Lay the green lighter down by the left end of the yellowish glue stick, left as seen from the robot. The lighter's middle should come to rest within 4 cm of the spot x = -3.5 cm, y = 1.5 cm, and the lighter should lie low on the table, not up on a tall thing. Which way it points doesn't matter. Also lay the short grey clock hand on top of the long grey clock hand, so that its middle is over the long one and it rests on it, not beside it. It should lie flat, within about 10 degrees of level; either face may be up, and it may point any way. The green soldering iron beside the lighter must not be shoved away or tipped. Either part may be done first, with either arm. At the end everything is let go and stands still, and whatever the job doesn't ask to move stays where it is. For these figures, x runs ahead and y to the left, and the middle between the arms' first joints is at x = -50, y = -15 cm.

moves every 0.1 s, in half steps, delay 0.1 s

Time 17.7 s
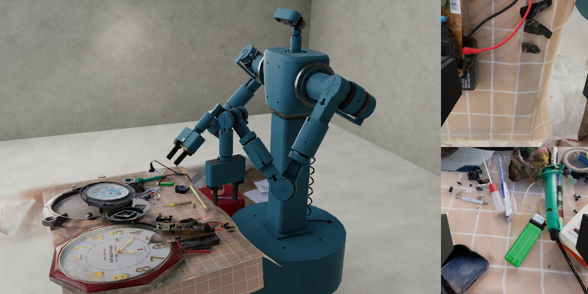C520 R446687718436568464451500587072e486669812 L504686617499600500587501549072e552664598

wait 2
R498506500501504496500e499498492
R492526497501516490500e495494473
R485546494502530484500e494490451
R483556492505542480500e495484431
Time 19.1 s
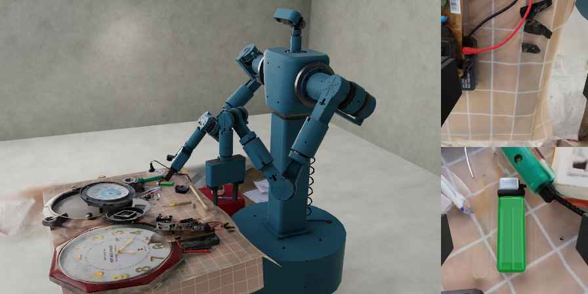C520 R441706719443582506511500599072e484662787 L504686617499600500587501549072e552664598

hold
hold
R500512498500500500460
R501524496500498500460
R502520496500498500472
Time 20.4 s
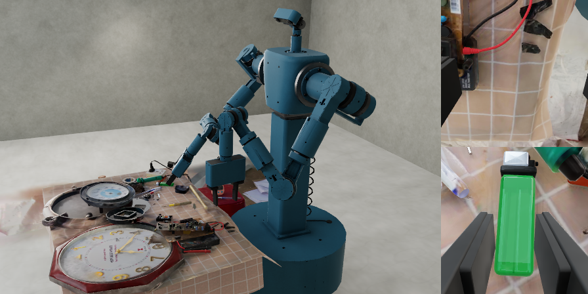C520 R442713717443582505509500600022e486663788 L504686617499600500587501549072e552664598

R500500500500500500492
R500500500500500500492
R500500500500500500492
R507492495
R512484487
R510484487e492486487
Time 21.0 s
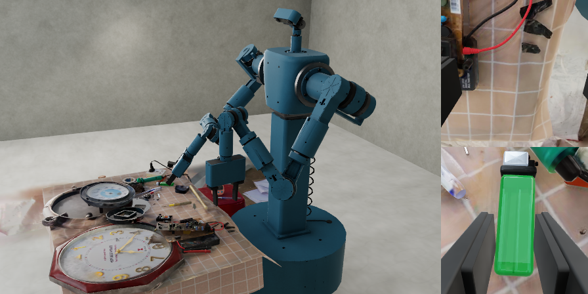C520 R442713717443582506510500600022e486663787 L504686617499600500587501549072e552664598

R507482489e487484488
R506474489
R506474489
R506474487
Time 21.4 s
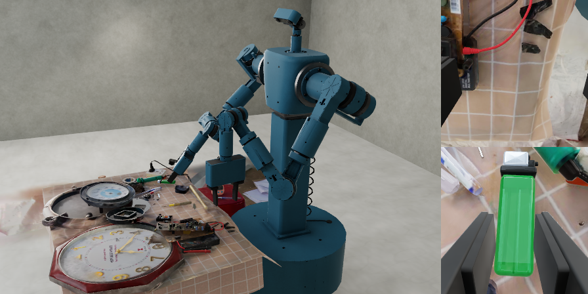C520 R444708715442582506510499600022e485661784 L504686617499600500587501549072e552664598

R506474487
R503484490
R501494496
hold
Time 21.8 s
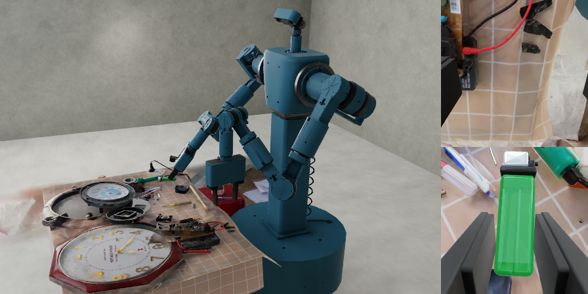C520 R445705713442582506510500600022e485659782 L504686617499600500587501549072e552664598

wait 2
R504502488500496498490e499496496
R512504455500480498490e496490487
R525506415501462496490e493480477
R539508384501448496490e490470466
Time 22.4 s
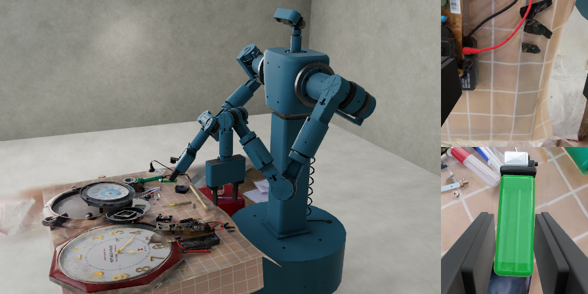C520 R447705706444583499499500600022e484657780 L504686617499600500587501549072e552664598

R554508364499436496490e489464462
R569508358498428498490e489458458
R580506361500426500490e492454455
R587506370500428502490e496452453
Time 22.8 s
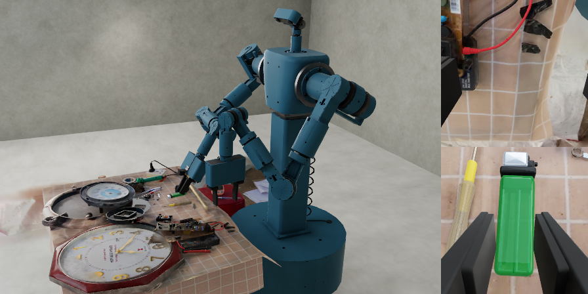C520 R463708673456584469445501583022e482648771 L504686617499600500587501549072e552664598

R586504384498434504490e498454455
R577502407498442504490e499458462
R564500428498452504490e500464470
R547500450498464504490e501472476
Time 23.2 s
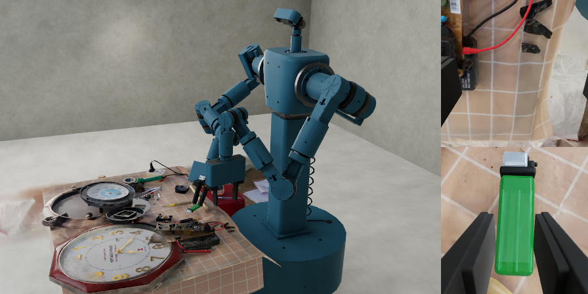C520 R480709652472583451414501551022e482640763 L504686617499600500587501549072e552664598

R528500471499478504490e500484486
R509500491500492502490e501494494
hold
hold
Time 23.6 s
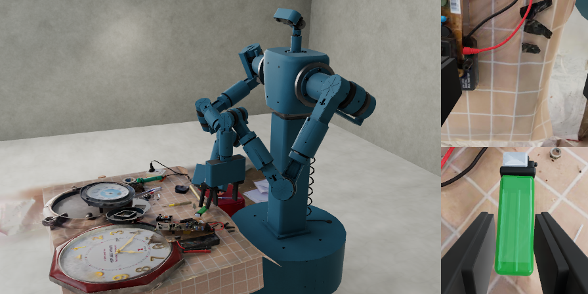C520 R484709648476582448410500543022e482638760 L504686617499600500587501549072e552664598

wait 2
R500508500e504504499
R500526500e510514499
R500530500e510516499
R502518500e506508499
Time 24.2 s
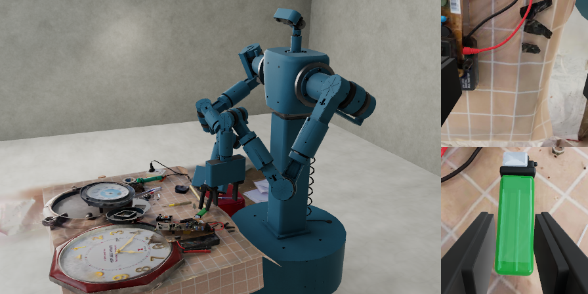C520 R483711648476582448410500543022e482639760 L504686617499600500587501549072e552664598

R500504500
hold
hold
hold
R500500500500500500514
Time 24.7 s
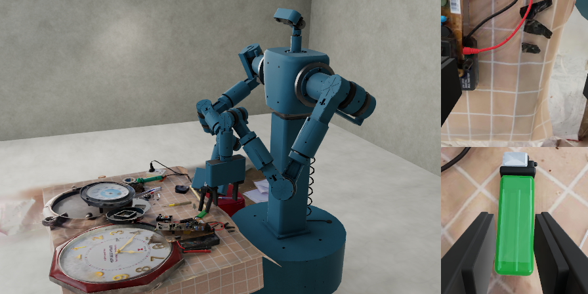C520 R483713648476582448410500543022e483640761 L504686617499600500587501549072e552664598

R500498500500500500511
R500496500500500500505e511522506
R500496500e515528508
R504488501
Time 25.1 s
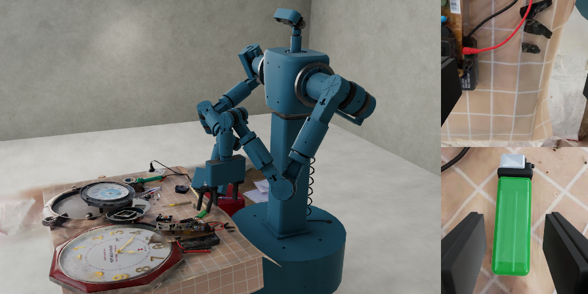C520 R483712649475582448409500542033e484641761 L504686617499600500587501549072e552664598

R502476500
R502476500
R498474500500500500539e506510503
R498472500500500500539e508514503
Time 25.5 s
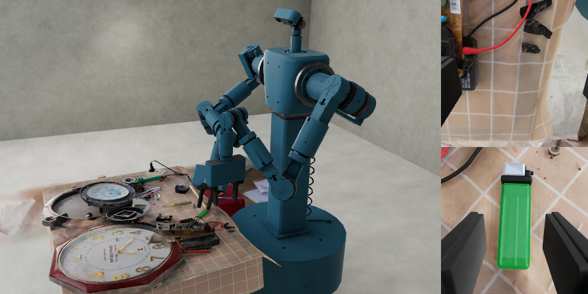C520 R483708649475582448410500543039e484642761 L504686617499600500587501549072e552664598

R504474499500502498526
R502476498500500500511
R500486498
Re504508502
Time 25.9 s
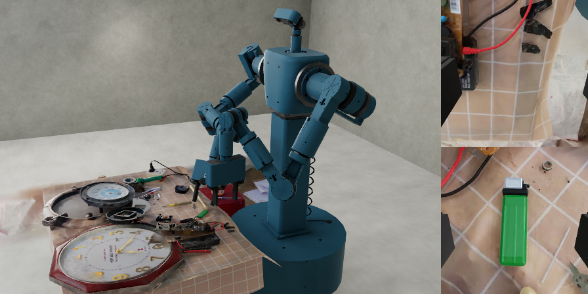C520 R483703649475582448410500543071e484642761 L504686617499600500587501549072e552664598

Re506510503
hold
hold
hold
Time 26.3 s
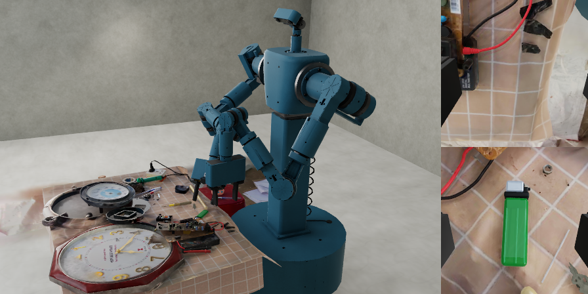C520 R483703648476582448410500543071e485643762 L504686617499600500587501549072e552664598

hold
hold
hold
hold
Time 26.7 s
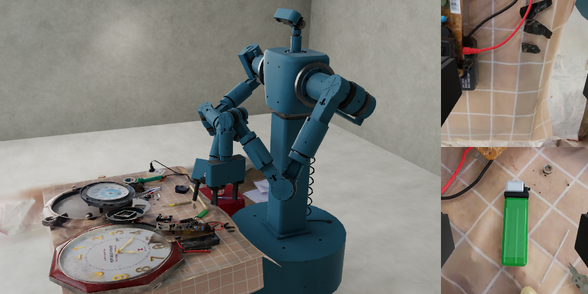C520 R483703648476582448410500543071e485643762 L504686617499600500587501549072e552664598

hold
hold
hold
hold
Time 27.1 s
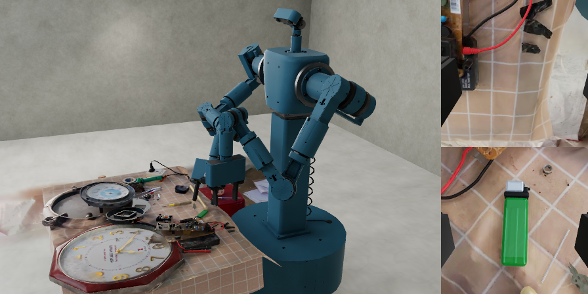C520 R483703648475582448410500543071e485643762 L504686617499600500587501549072e552664598

hold
hold
hold
hold
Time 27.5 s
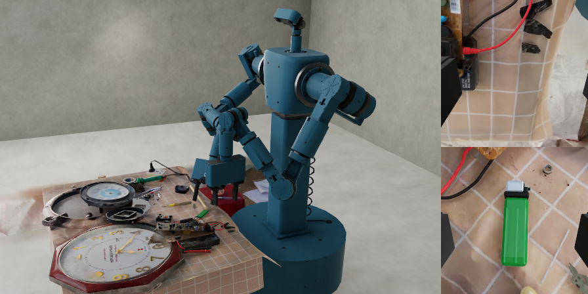C520 R483703648475582448410500543071e485643762 L504686617499600500587501549072e552664598

done
